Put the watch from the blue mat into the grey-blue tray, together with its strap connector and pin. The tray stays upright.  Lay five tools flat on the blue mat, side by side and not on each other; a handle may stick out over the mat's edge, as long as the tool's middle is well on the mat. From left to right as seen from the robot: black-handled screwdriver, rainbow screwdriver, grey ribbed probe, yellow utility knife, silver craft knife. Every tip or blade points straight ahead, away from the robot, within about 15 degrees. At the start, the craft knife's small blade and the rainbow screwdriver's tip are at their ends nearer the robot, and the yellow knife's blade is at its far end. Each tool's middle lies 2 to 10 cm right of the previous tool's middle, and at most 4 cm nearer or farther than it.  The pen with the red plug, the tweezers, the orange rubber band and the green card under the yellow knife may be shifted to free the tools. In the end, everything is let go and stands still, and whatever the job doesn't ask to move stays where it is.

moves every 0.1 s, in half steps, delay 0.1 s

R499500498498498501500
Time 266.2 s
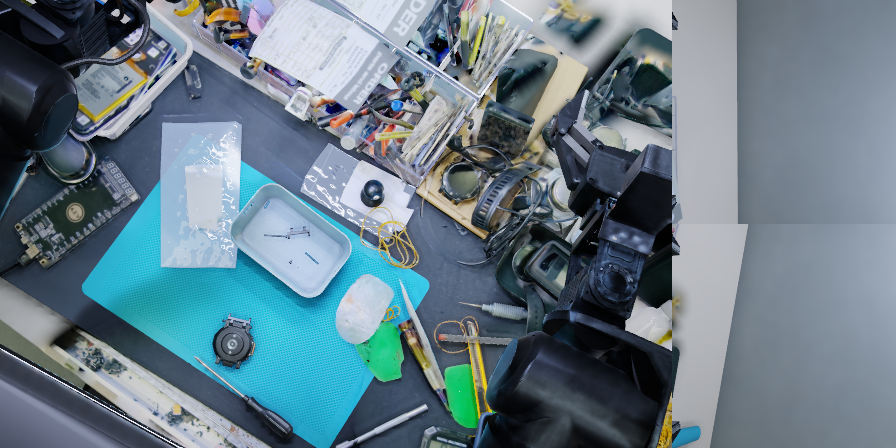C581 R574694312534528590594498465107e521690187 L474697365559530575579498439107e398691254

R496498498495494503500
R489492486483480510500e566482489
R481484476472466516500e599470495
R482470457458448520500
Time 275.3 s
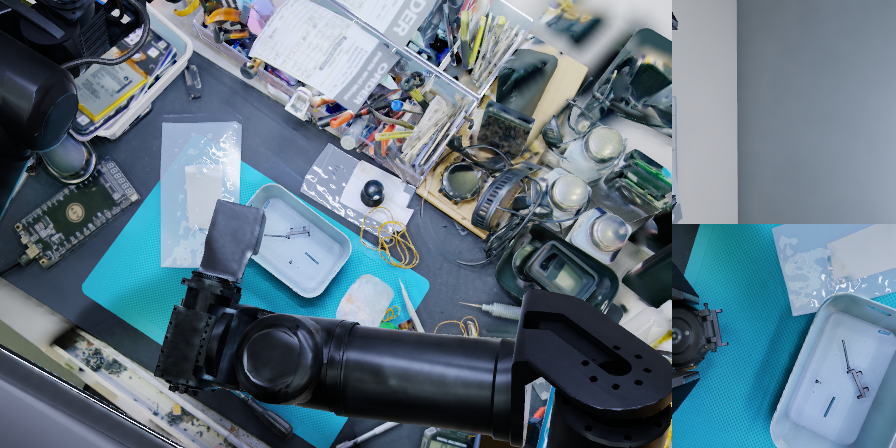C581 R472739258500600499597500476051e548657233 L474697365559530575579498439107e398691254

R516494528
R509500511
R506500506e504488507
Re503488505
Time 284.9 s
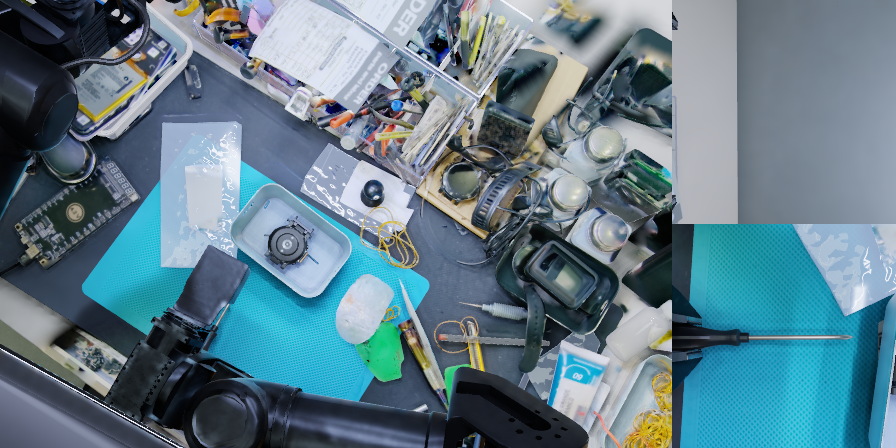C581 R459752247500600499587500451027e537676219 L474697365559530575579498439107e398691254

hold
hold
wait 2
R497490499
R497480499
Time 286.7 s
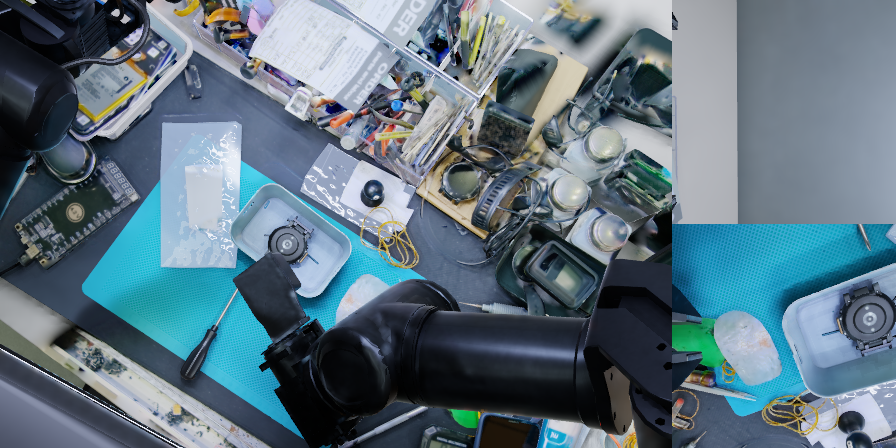C581 R515740255524594525569465563022e560634234 L474697365559530575579498439107e398691254

R634494511515432482500
R584494501510464489500e540468453
R578496498509466492500e537468448
R555500502507470496500
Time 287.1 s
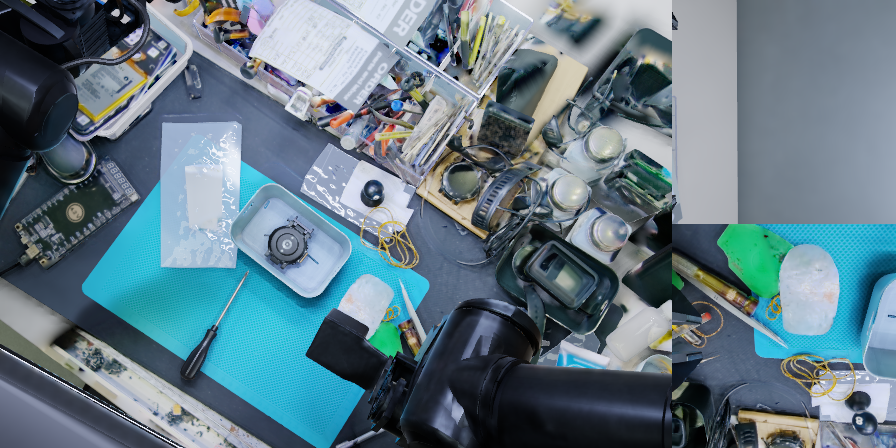C581 R534740258517588544536453580022e569624226 L474697365559530575579498439107e398691254

R570504493505472492500
R572508508511458496500
R565508496506474494500
R542504492501494495500e514494476
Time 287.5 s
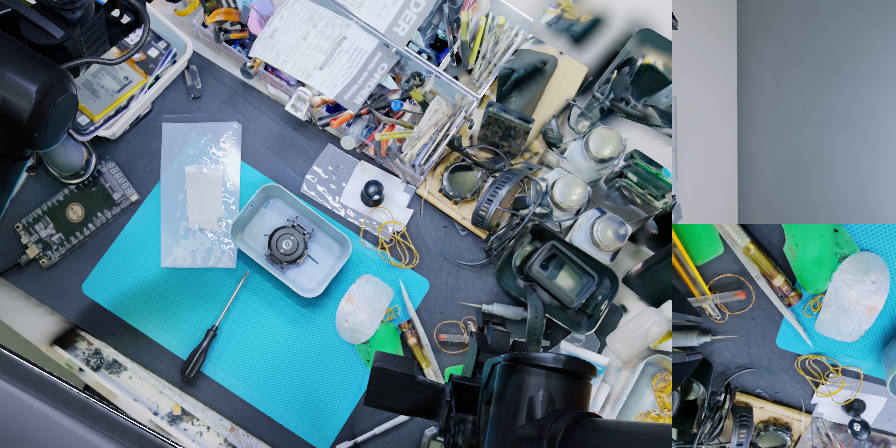C581 R546741258509585551516448584022e572618220 L474697365559530575579498439107e398691254

R510500501e508504482
R505502497
hold
hold
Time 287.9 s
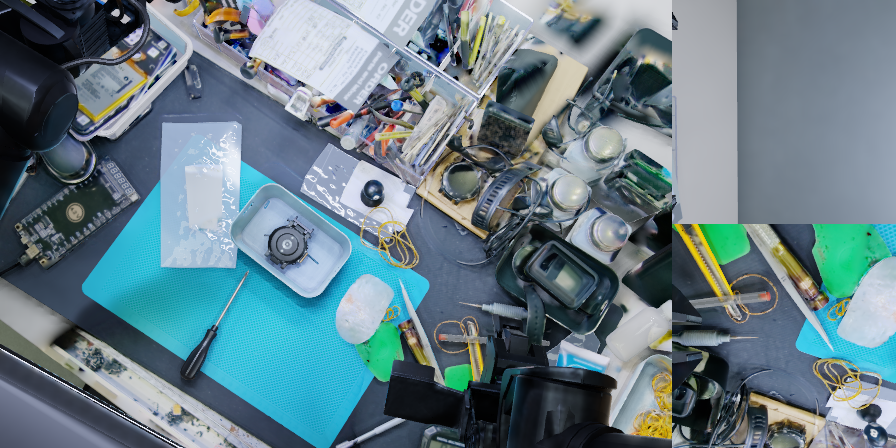C581 R547741258509585552515447583022e573618218 L474697365559530575579498439107e398691254

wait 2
R503508505
R502516511500498500500
R502534522
R502550531
R500542523
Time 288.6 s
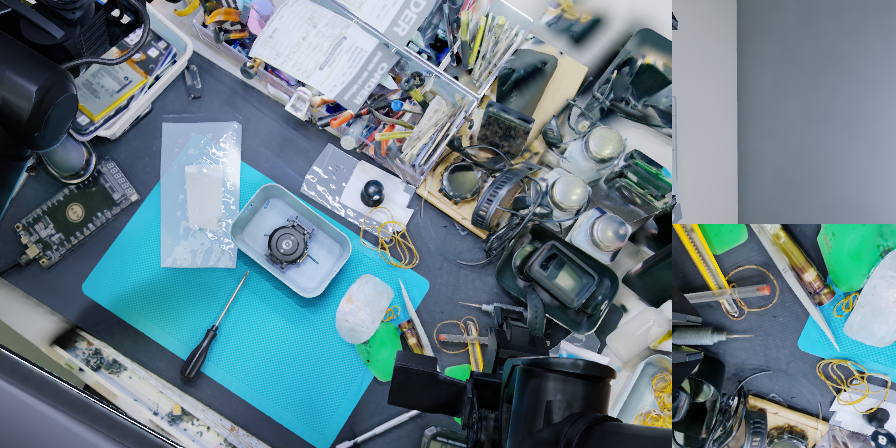C581 R549747263509585553514447583022e572622220 L474697365559530575579498439107e398691254

R495528512e497528502
R495518508e498518497
R500512504
R500506500500498500486
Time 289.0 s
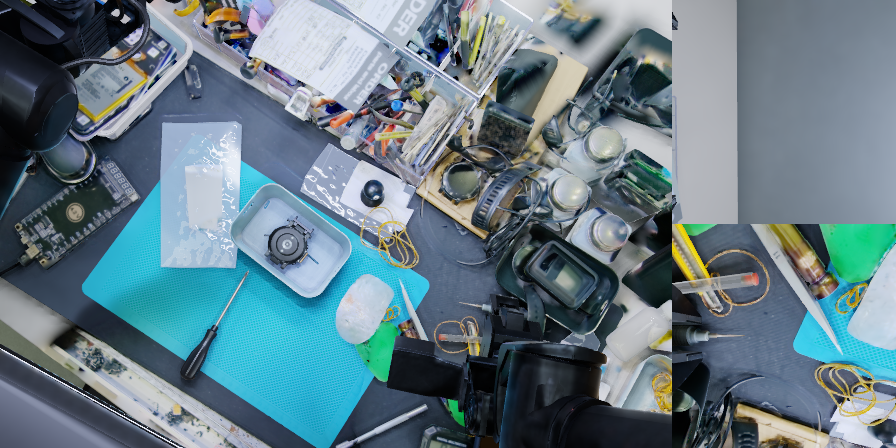C581 R548751265509585553514447583021e571626221 L474697365559530575579498439107e398691254

R500500500500500500500
R500500500500500500506
R504510507500500500506
R501510506500500500505
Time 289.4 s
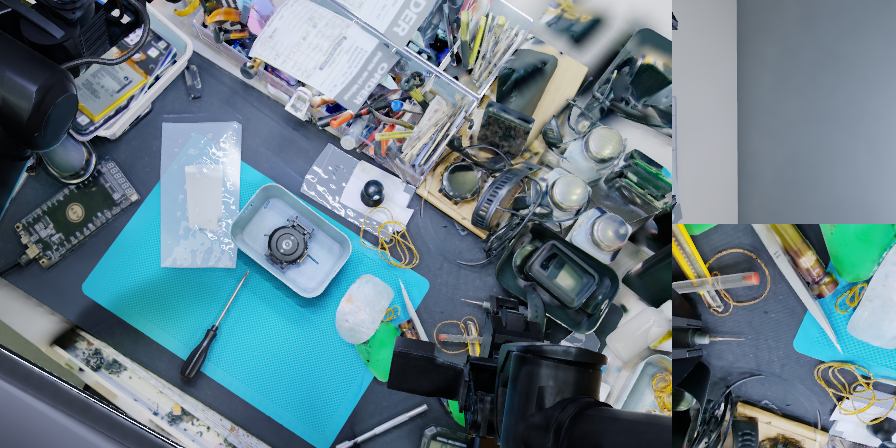C581 R549751265509584553514446583020e571626221 L474697365559530575579498439107e398691254

R497496499
R496494498
R499508505
R499508505
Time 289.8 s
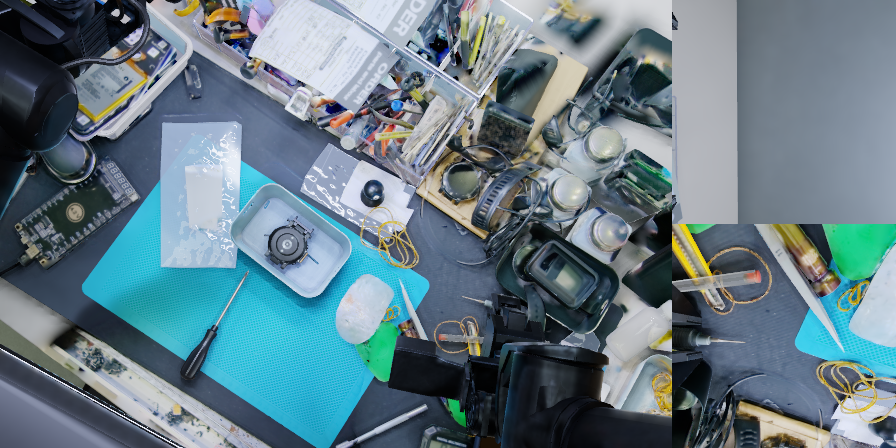C581 R549751265509584553514446583021e571626220 L474697365559530575579498439107e398691254

R498504504
R498506504e497504506
R497504502
R497506502e497504506
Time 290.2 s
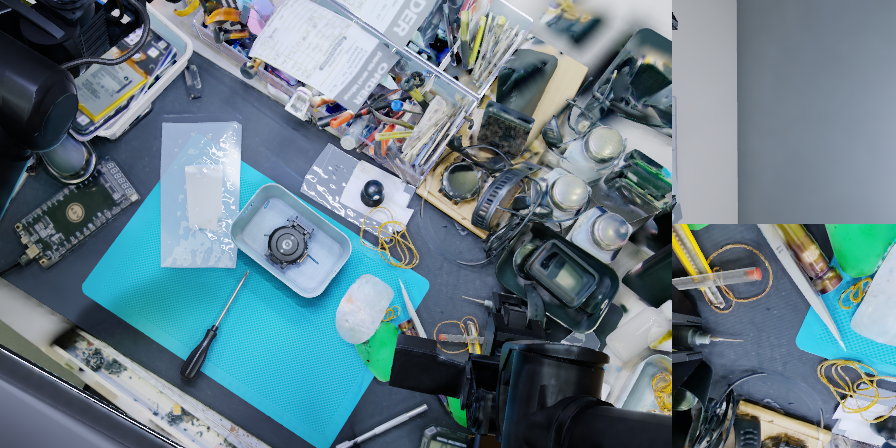C581 R549751265509584553514446583021e571626221 L474697365559530575579498439107e398691254

R494504501
R496504500e497502506
R497504502
R497504499
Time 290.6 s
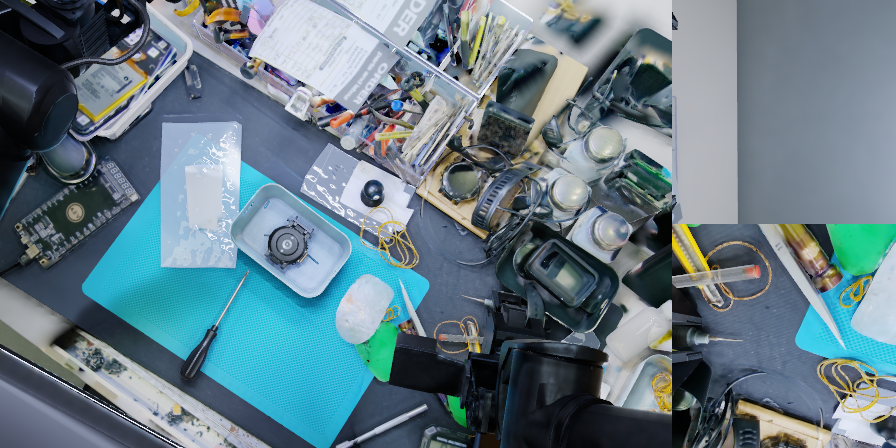C581 R549751266509584553514446583021e571627221 L474697365559530575579498439107e398691254

R497502499
R497506499
R497504499
R497504499
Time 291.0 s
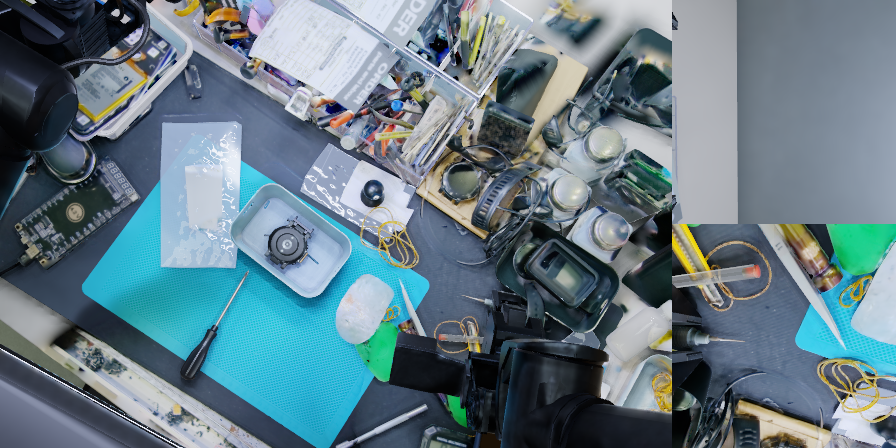C581 R549751266509584553514446583021e571627221 L474697365559530575579498439107e398691254

R497504499
R497504499498504501500
R496504498498508501500
R496506498498510501500
R500500500500500500500
R500500500500500500500
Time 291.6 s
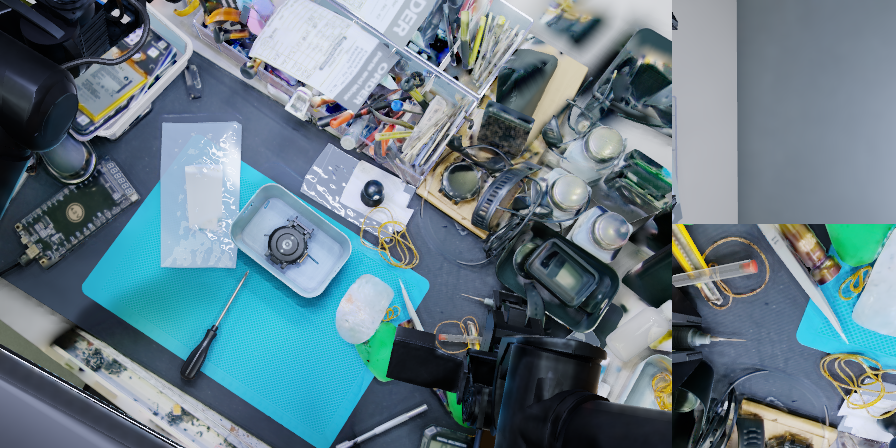C581 R549751266510584553516446583021e571627221 L474697365559530575579498439107e398691254

R506492490
R501492495
R501496497e502496499
hold
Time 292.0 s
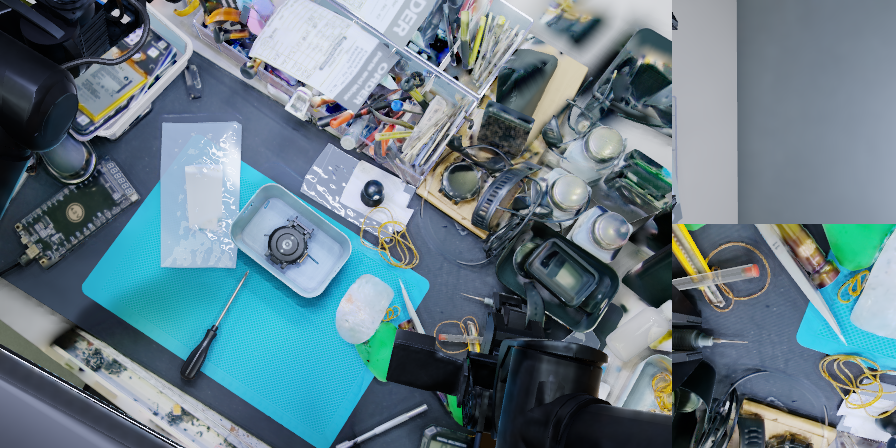C581 R549750265511585552518447583021e571626220 L474697365559530575579498439107e398691254

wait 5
R490498503498502501500
R480496505495504503500
R469496511489504504495
R467498515481506504495
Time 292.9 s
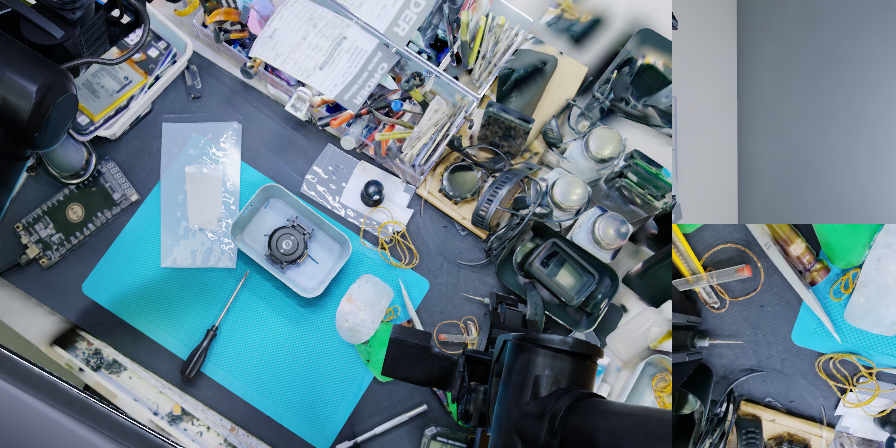C581 R547750265511588547521452585020e570626222 L474697365559530575579498439107e398691254

R473496518484504505493
R475498517487502505495
R492500510492502502500
R497500506
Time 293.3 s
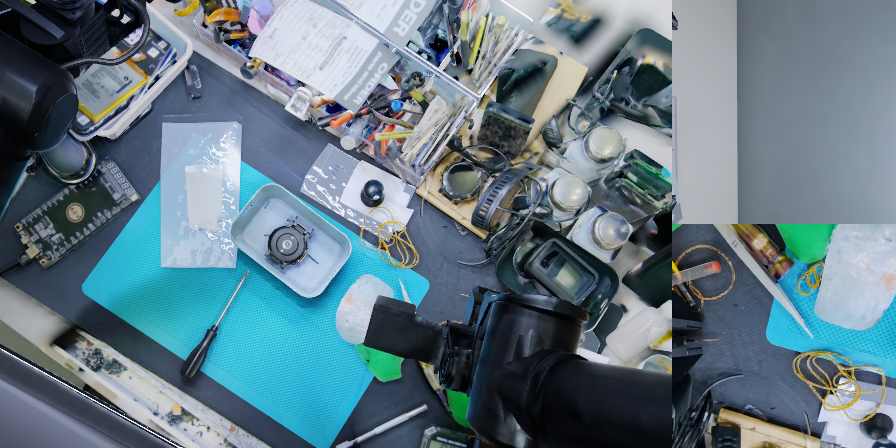C581 R543750267510592538525461589014e568625226 L474697365559530575579498439107e398691254

hold
hold
R500504504
R501508506
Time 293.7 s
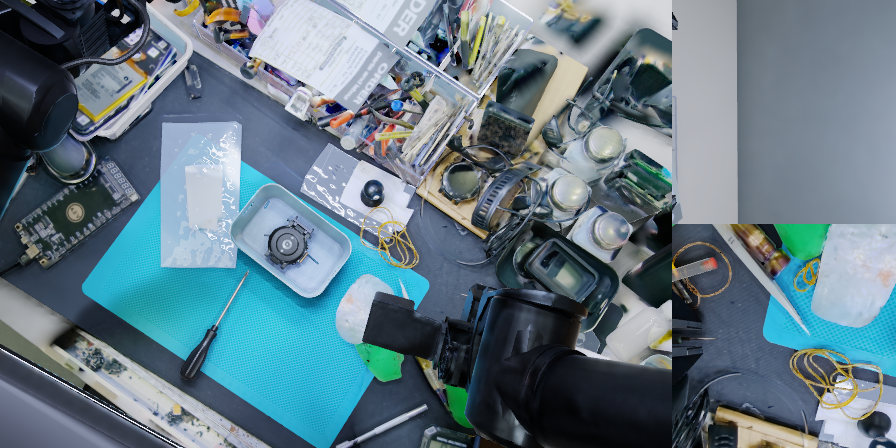C581 R543750267510592538525461589014e568625227 L474697365559530575579498439107e398691254

R499510505
R497508502
R497504502500498500487
R497502499500498500487
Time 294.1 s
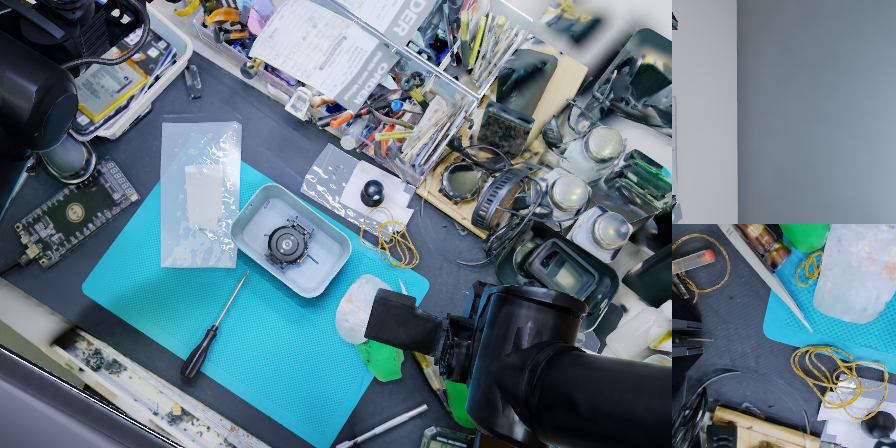C581 R543751268511592538525461589013e568626227 L474697365559530575579498439107e398691254

R496502500500500500489
R496502500500500500489
R497502499500500500489
hold
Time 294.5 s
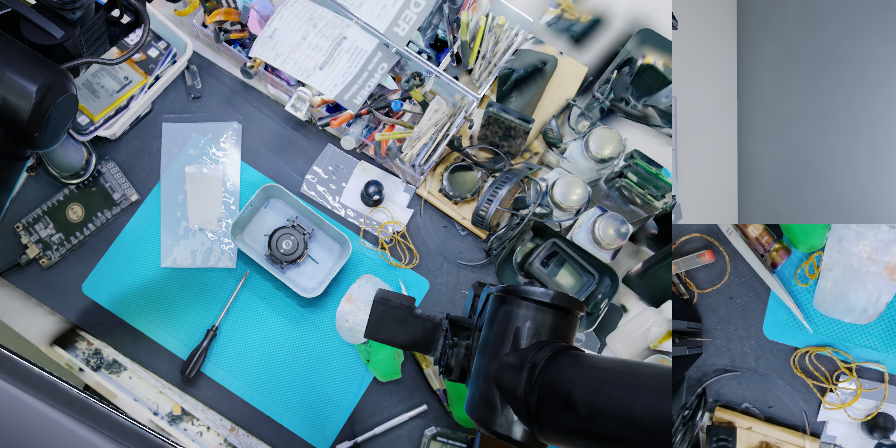C581 R543751268511592538524461589013e568626227 L474697365559530575579498439107e398691254

R497500499
R496496500
R496492500
R487488501
R479486503
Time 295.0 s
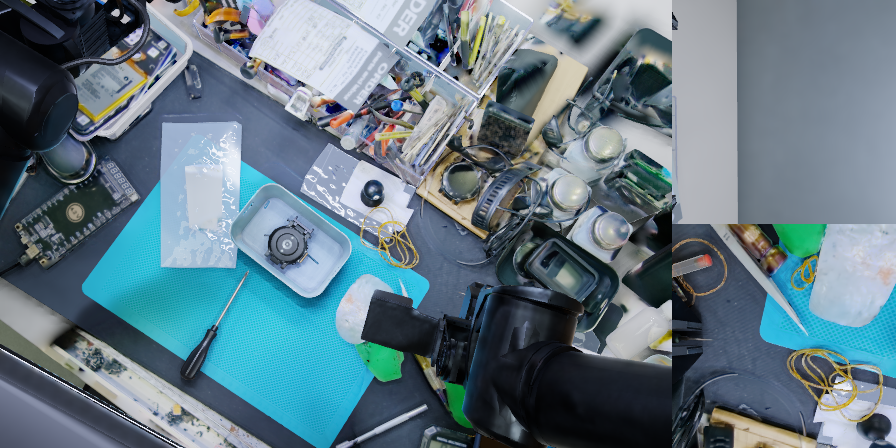C581 R542750267511592537525461589013e567626228 L474697365559530575579498439107e398691254

R461490505
R450494506
R453492502
R462484502
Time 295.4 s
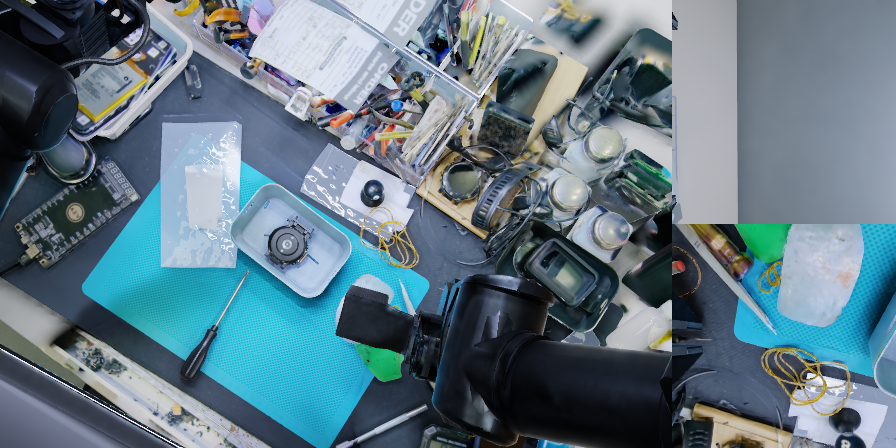C581 R534748268511592538525461589013e566626230 L474697365559530575579498439107e398691254

R479482501
R489484502
R501490502
R504494502e507500491
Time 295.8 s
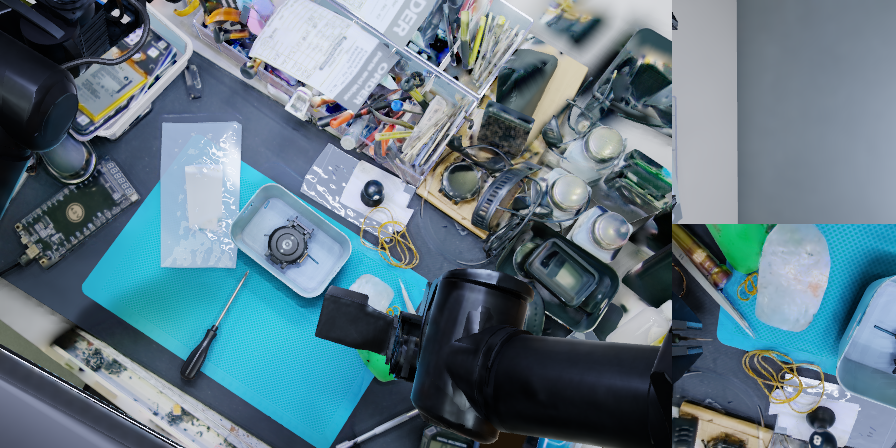C581 R531746268510592537524461589013e565626231 L474697365559530575579498439107e398691254

R504498502
hold
hold
hold
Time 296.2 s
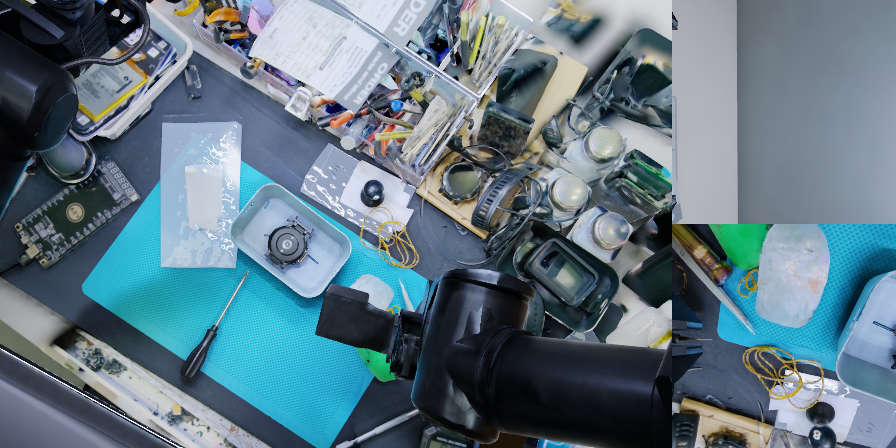C581 R531746269511592538524461589013e565626230 L474697365559530575579498439107e398691254

hold
R502494499
R500486500
R492470498498510501490
R483456499498518501490
R458464499499540503490
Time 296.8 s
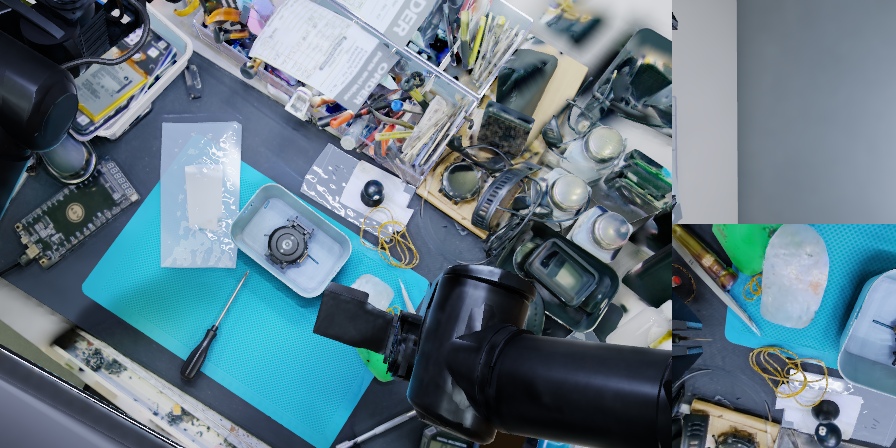C581 R530741267513593535531463588012e565627230 L474697365559530575579498439107e398691254

R439478492498560504490
R417496486493570509490
R411504483494576510490
R413506482496578509490e469582495
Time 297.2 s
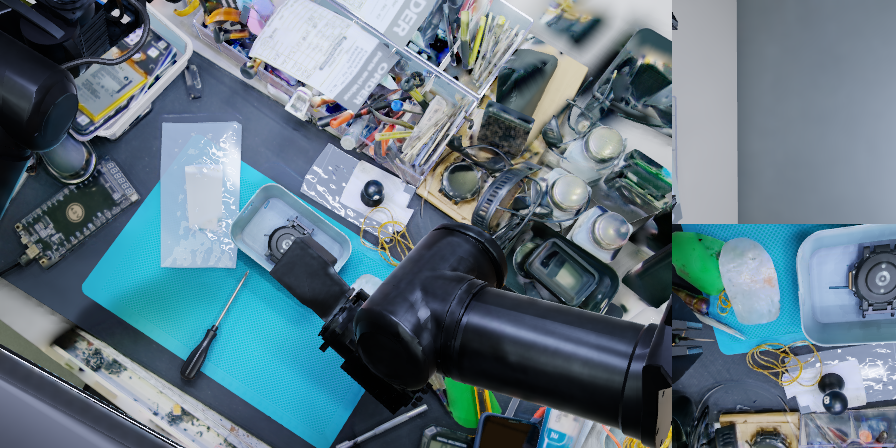C581 R517737264526594522572466561012e561637231 L474697365559530575579498439107e398691254

R414508477494578510490e473574490
R413508475494578513490
R415506474495578512490
R415504474500578512490
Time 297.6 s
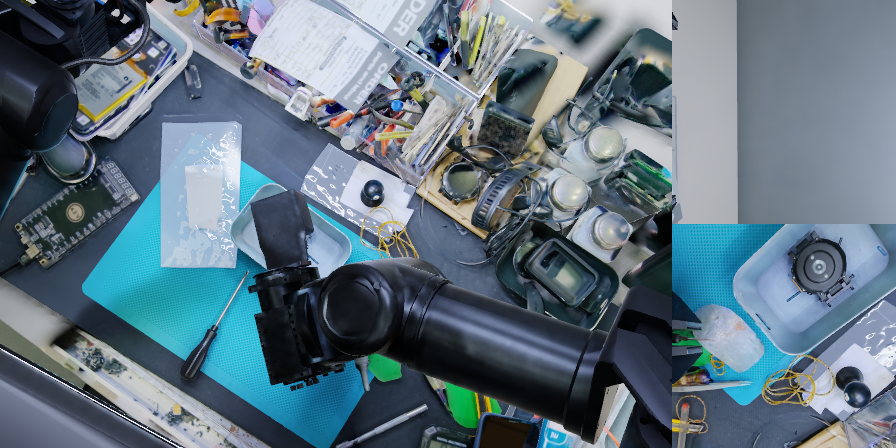C581 R501738260527596503596473510013e556650229 L474697365559530575579498439107e398691254

R412504469500576512490e475550485
R420510471498566513490e472536496
R435516476501554509490
R459534482500532504490
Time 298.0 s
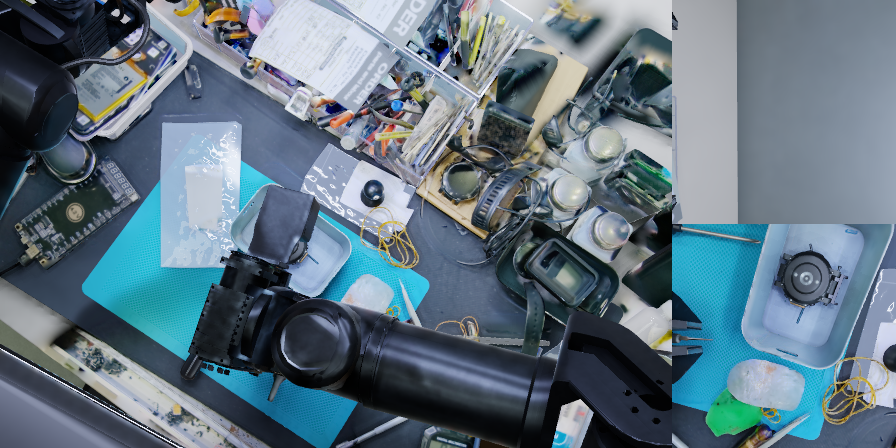C581 R487739256519598493590480461013e551659227 L474697365559530575579498439107e398691254

R473548486498514504490e477512512
R490550494498506501490e483496522
R501544502
R504530502
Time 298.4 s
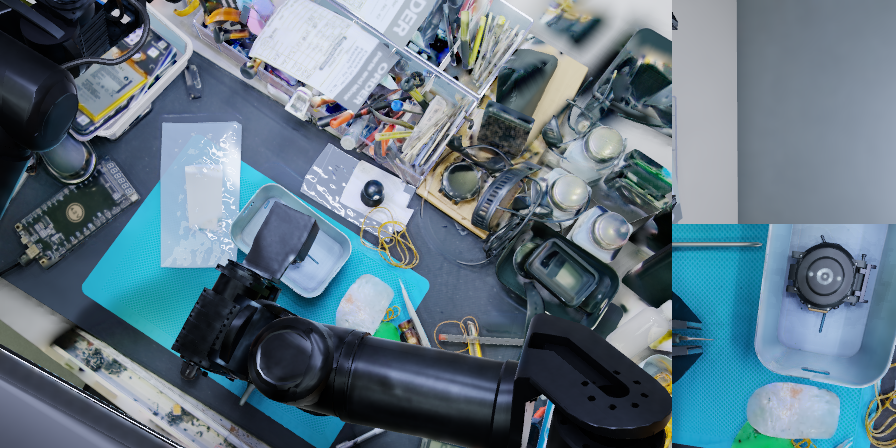C581 R483749255516598491588481456013e548662228 L474697365559530575579498439107e398691254

R500516500
R496508498500498500514e494484522
R497504499500498500510e496478528
R500500500502498499507
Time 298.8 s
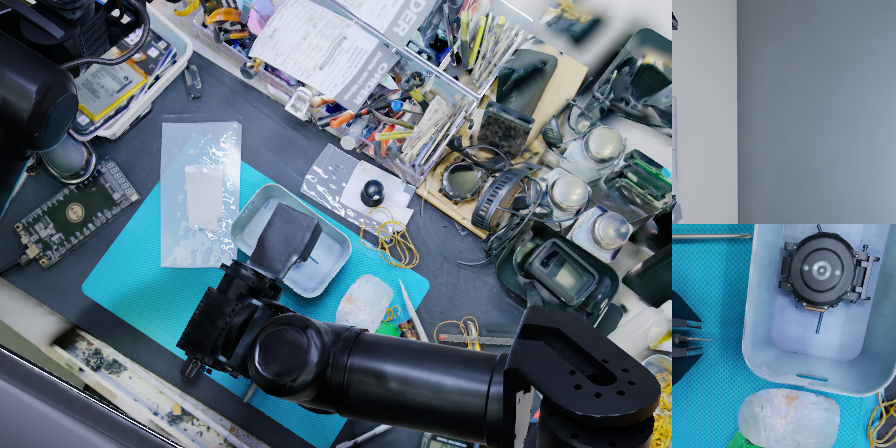C581 R483752254517598491588481456021e547661230 L474697365559530575579498439107e398691254

R500498504
hold
hold
hold
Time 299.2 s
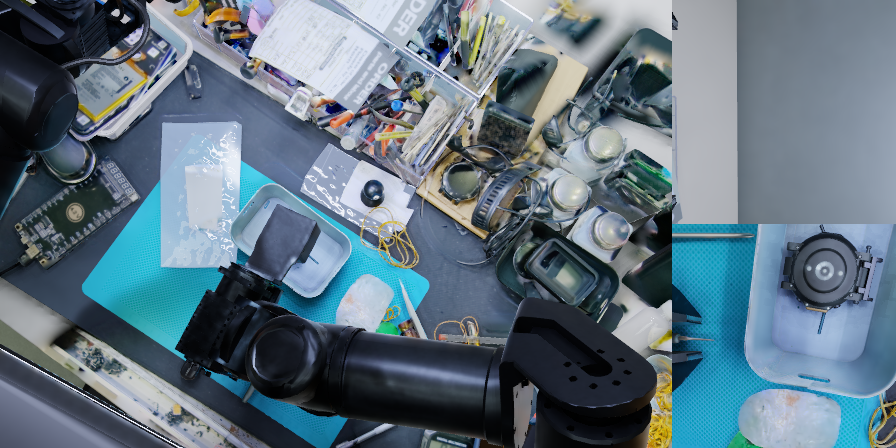C581 R483751255517598492588481456021e547660231 L474697365559530575579498439107e398691254

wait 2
R500490500
R500482500
R505458501
R513438502500498500500e525452518
R542450501502488503500e547432509
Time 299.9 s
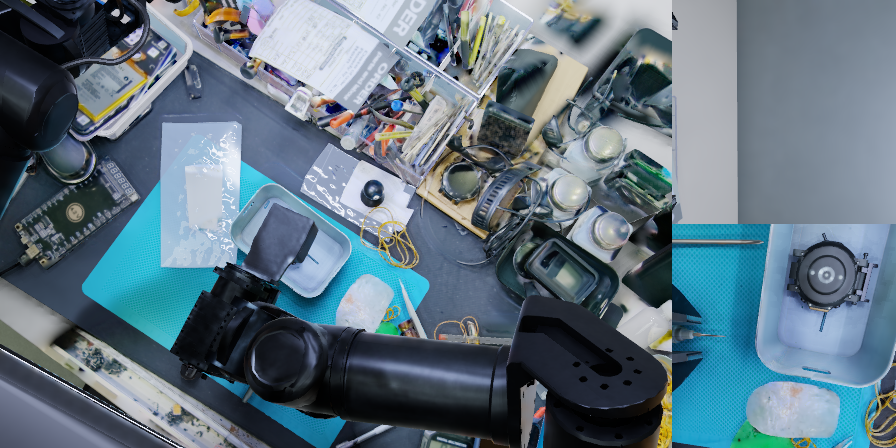C581 R483744254516598491588481457021e551655231 L474697365559530575579498439107e398691254

R576468499505478504500
R618486491503472505505
R635494488503466510505
R649496489502466508500
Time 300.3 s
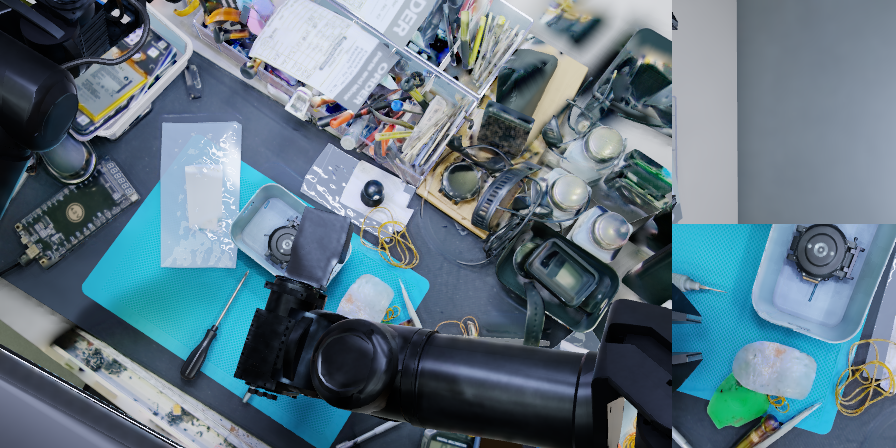C581 R501740252510599497597490478025e563641226 L474697365559530575579498439107e398691254

R651496488504466507500
R650496490504468507500
R648496487500468507500
R626498493500474504500e526468443
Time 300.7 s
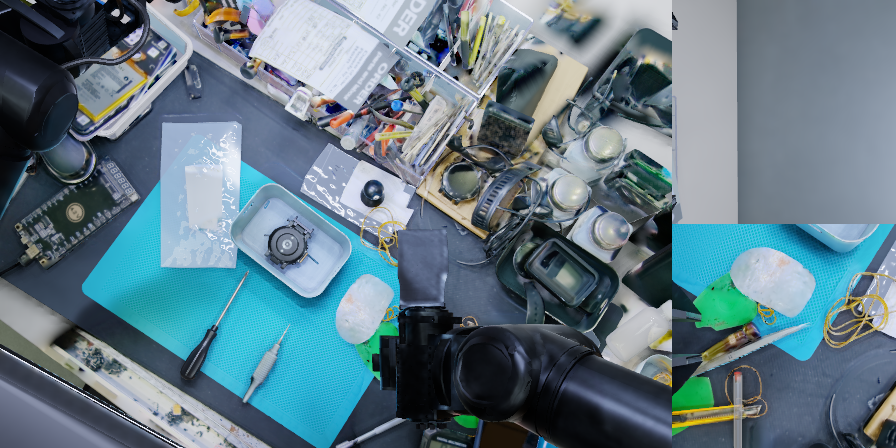C581 R529740248501600500600499506026e574629214 L474697365559530575579498439107e398691254

R602500495499480503500e518484452
R554502496499490503500
R525500499
R506498499
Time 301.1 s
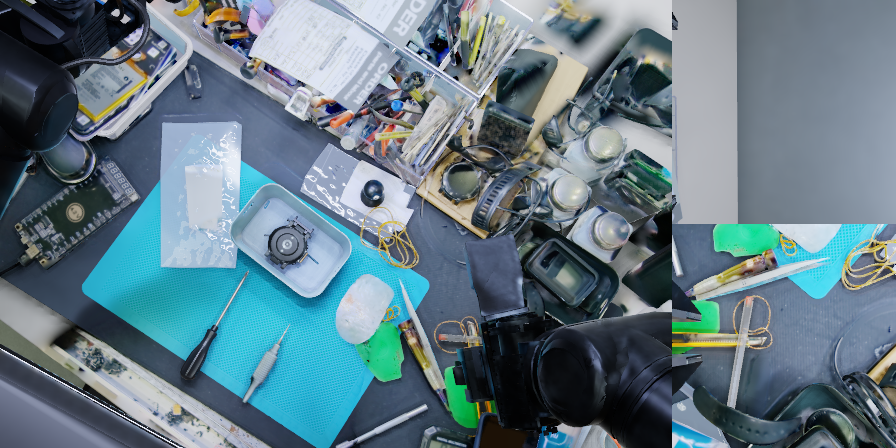C581 R542741247500600500599500516026e577625207 L474697365559530575579498439107e398691254

R504500500
hold
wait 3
R500508500
R500518500500502500500
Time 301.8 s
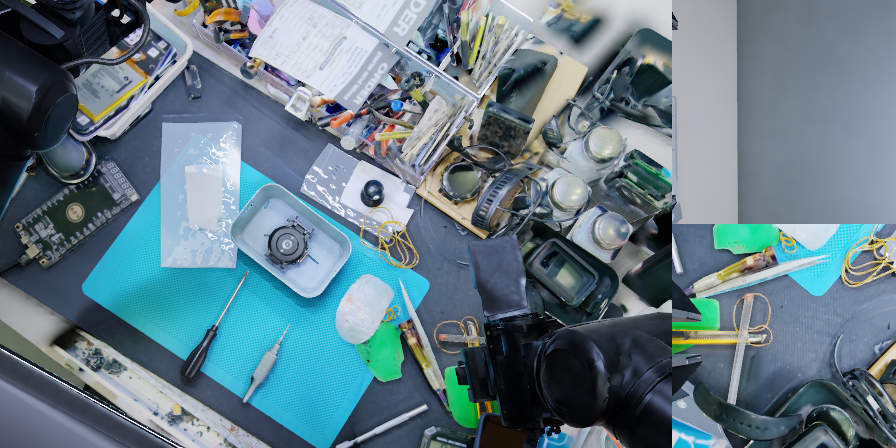C581 R543741247500600500599500515026e576626208 L474697365559530575579498439107e398691254

R495542503
R494562506498502501500
R493552504
R494534506
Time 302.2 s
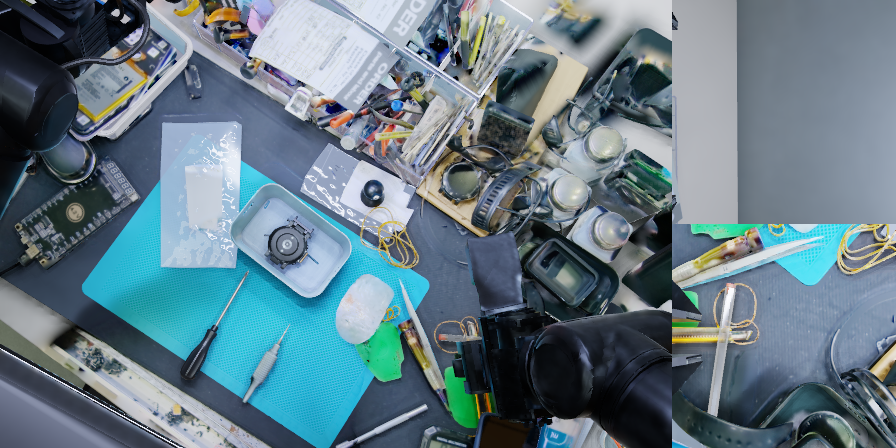C581 R542751249500600500599500514026e574630212 L474697365559530575579498439107e398691254

R493516520
R492506533
R490500538
R492500537e489512521
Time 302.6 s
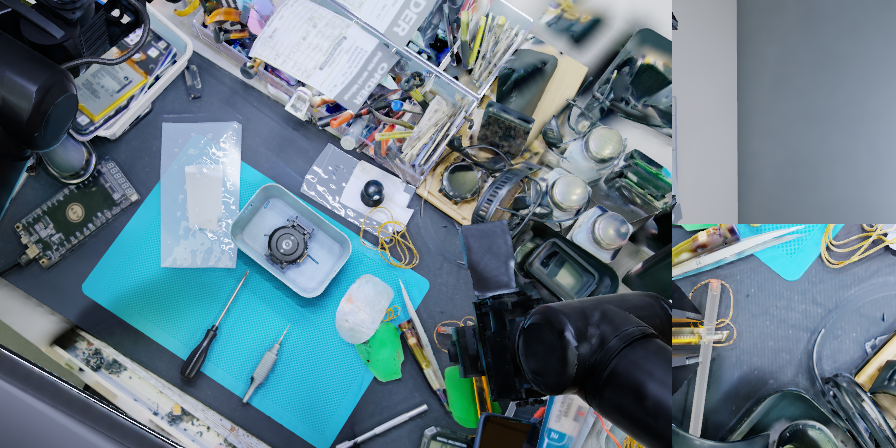C581 R541752255500600500599500514026e572632216 L474697365559530575579498439107e398691254

R494502525e493510511
R493502516
R494502506
R496502505
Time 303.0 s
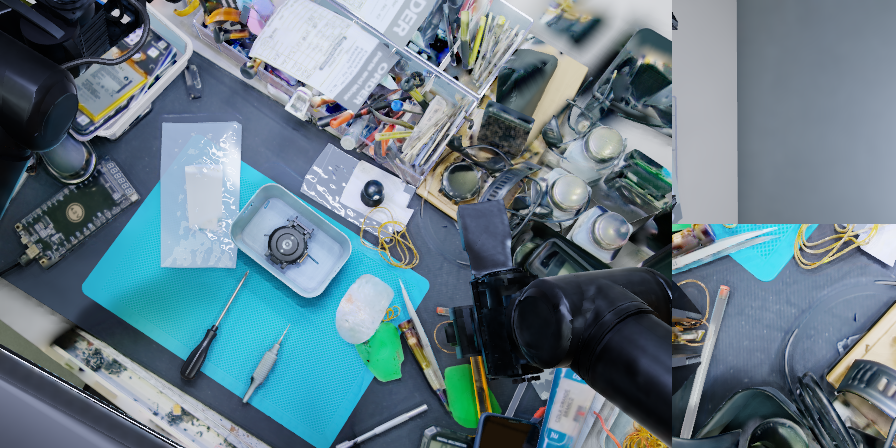C581 R541752258500600499599500514026e571633218 L474697365559530575579498439107e398691254

R496502505
R496502505
R496502505
R496502505
R496502505
R496502505
R497502495
R499502487
R502504460
R506506436
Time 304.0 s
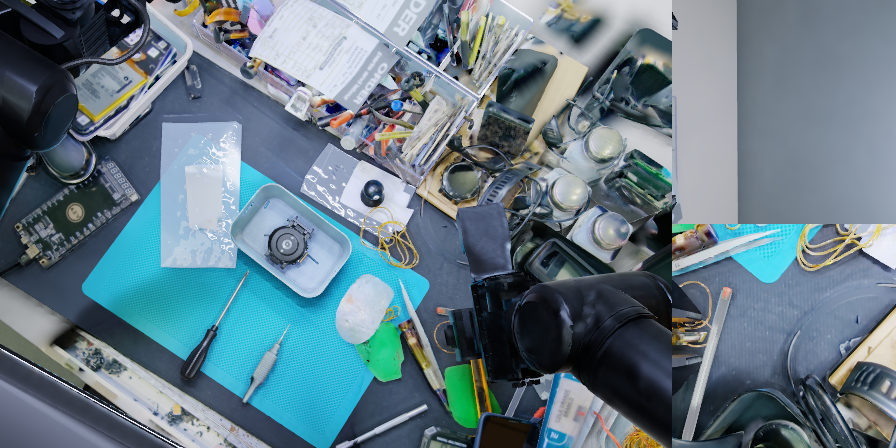C581 R541752255500600500599500514027e572633215 L474697365559530575579498439107e398691254

R505506441
R504504463
R501500486500502500480
R500500493500502500480
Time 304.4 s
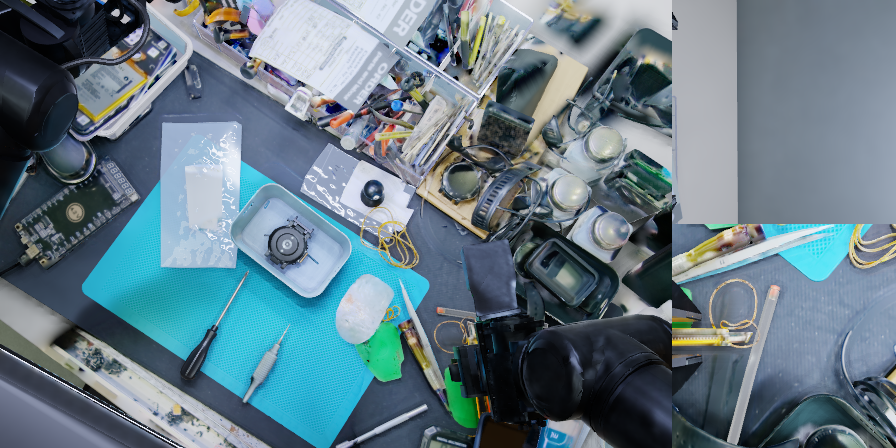C581 R542752247500600500599500514019e575633210 L474697365559530575579498439107e398691254

R498498497500500500488
R498498497500500500493
R497494499500500500493
R498488501500500500493
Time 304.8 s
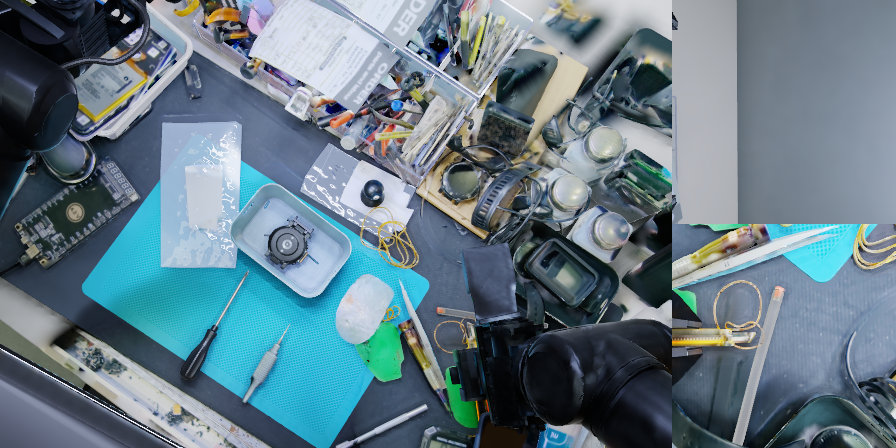C581 R542752247500600500599500514014e575632209 L474697365559530575579498439107e398691254

R487486510
R476486519
R469484523
R471484522
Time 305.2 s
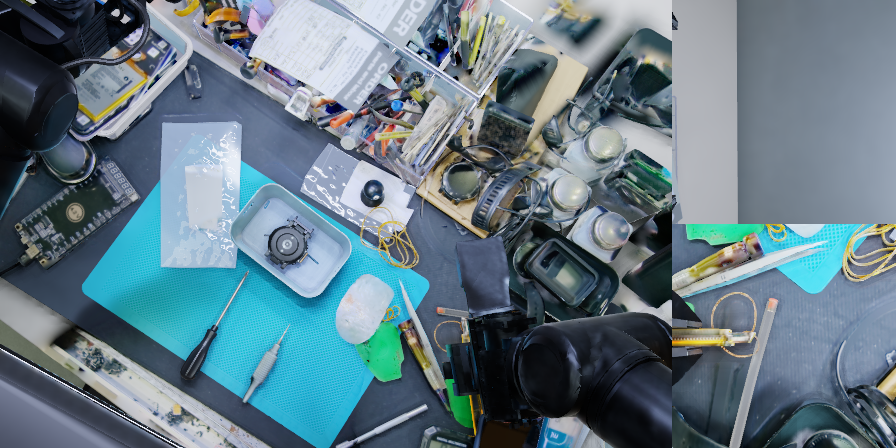C581 R538749249500600499599500513014e575632210 L474697365559530575579498439107e398691254

R481466516e502496496
R491450508e510484482
R496458505
R499472503
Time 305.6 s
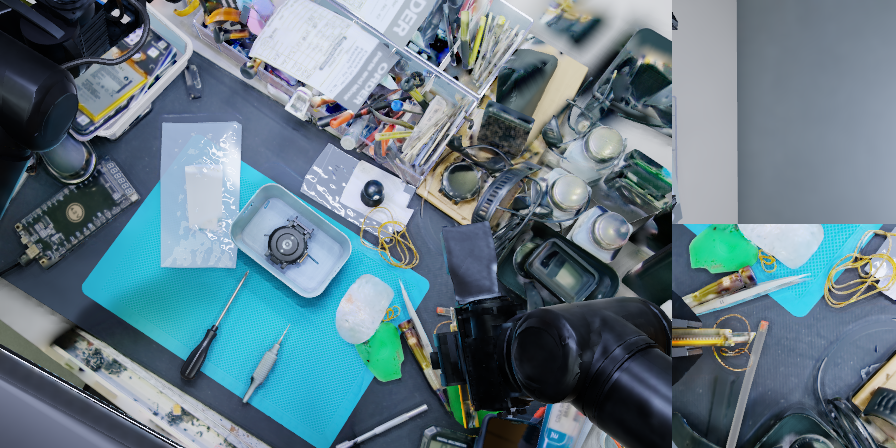C581 R536742251500600499599500514014e575630210 L474697365559530575579498439107e398691254

R501486502
R501494502
hold
hold
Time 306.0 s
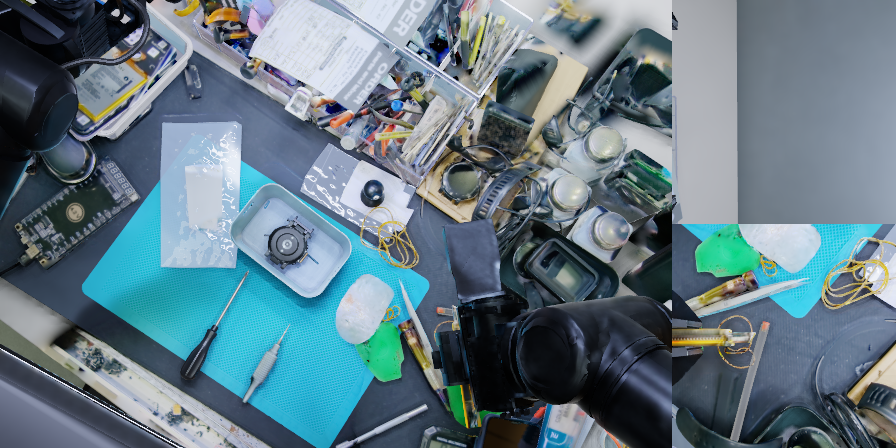C581 R536740251500600500599500514014e575629210 L474697365559530575579498439107e398691254

R493498500500504500490
R487498498
R455500494501516502490
R426502488501528502490
R396504481499534503490
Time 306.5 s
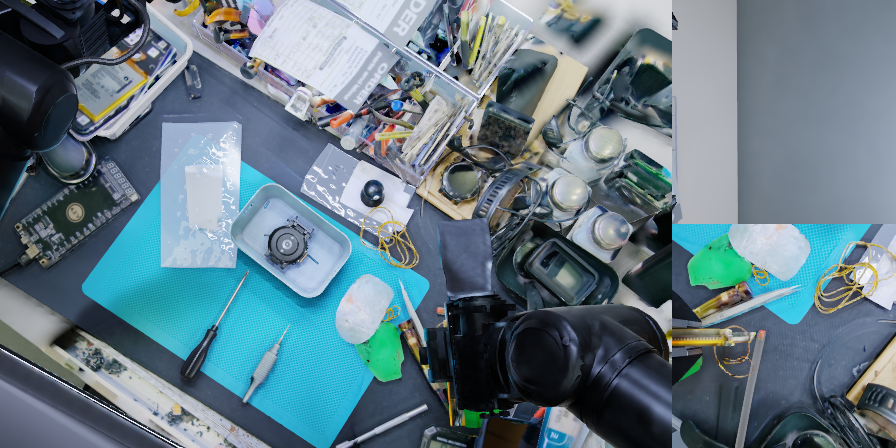C581 R529740251501600501600499501014e574632210 L474697365559530575579498439107e398691254

R377504477497540502490
R366504475498542504490
R363504472499542505490e464588503
R372508471499538505490e456590505
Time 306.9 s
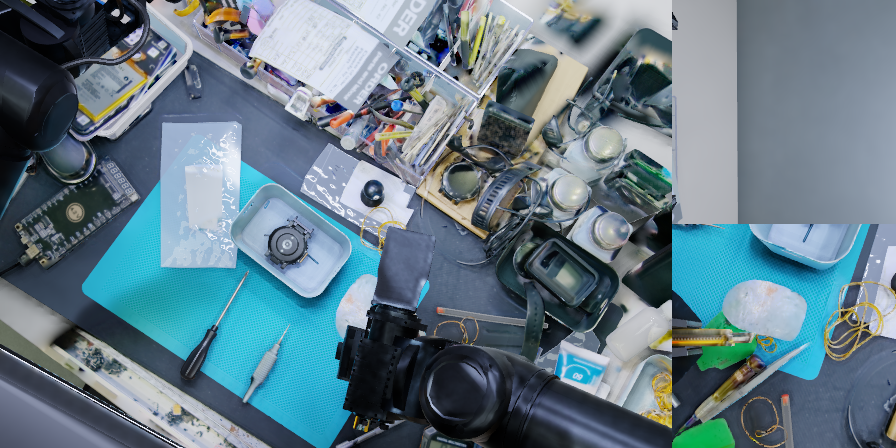C581 R506740249502600502595498469014e570644211 L474697365559530575579498439107e398691254

R380514471497534506490
R417530477496520505490
R446542483498510504490
R479550492
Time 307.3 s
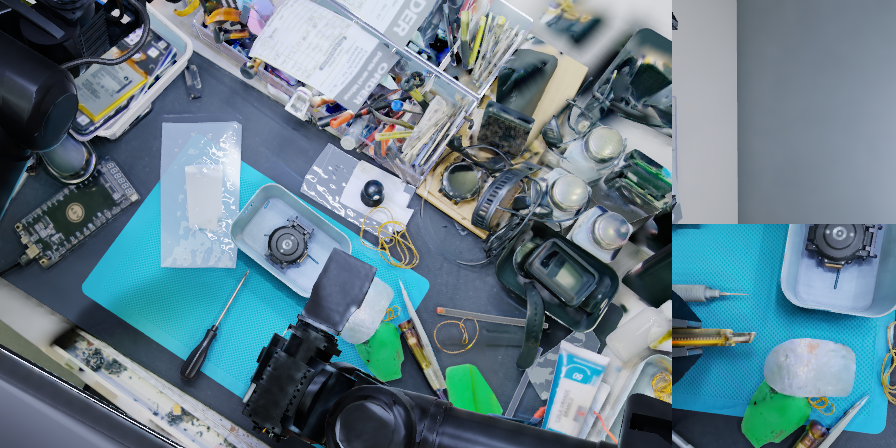C581 R490745246500600501588500452014e563656213 L474697365559530575579498439107e398691254

R490550492
R497534495
R497518495
R495508496498498501514
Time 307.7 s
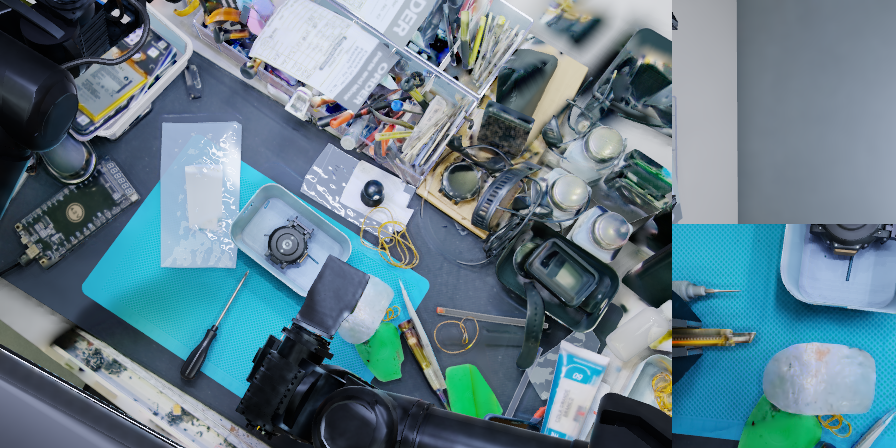C581 R489752246500600500588500452014e560660213 L474697365559530575579498439107e398691254

R498504497500500500510
R496502498500500500507
R496502498
R498502497
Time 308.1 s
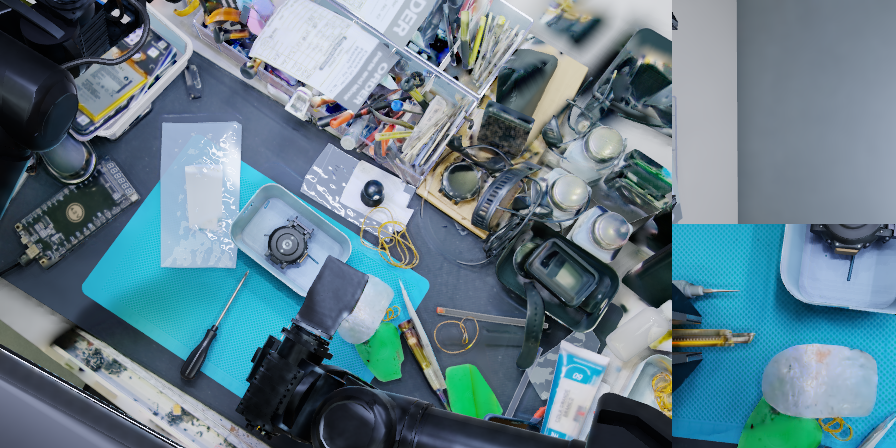C581 R488752245500600500588500452023e559660213 L474697365559530575579498439107e398691254

R498502497
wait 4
R500492500
R500484500
R503458501
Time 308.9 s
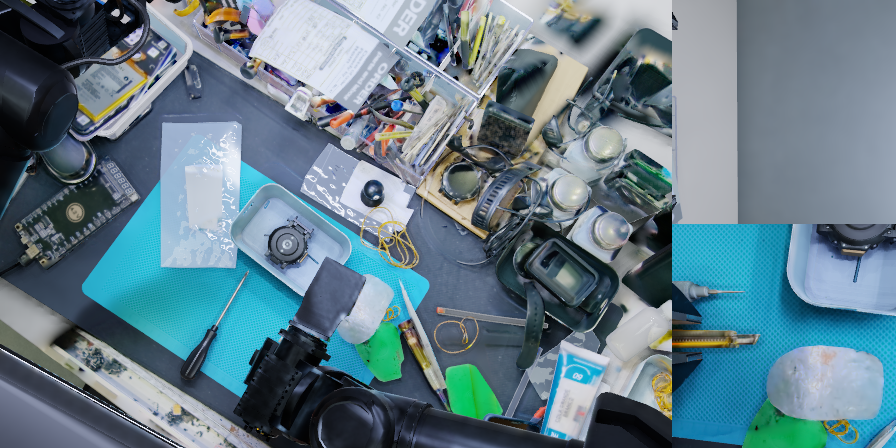C581 R488751244500600500588500453023e560659214 L474697365559530575579498439107e398691254

R508436505502498499500
R529442513499480494500
R549456515497464490500
R584474527500442481500
